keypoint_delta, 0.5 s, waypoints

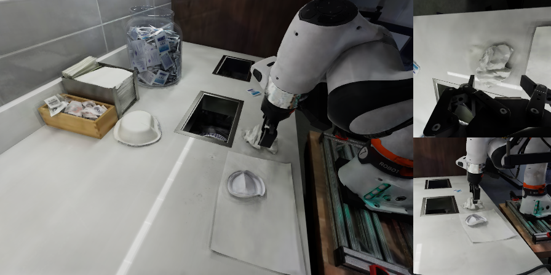R 203 354 443, 9 93 36, -23 37 -90, 88. Camera 416, 7 66 74, 99 -10 0

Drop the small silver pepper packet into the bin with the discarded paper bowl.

R505536517501499503499502495
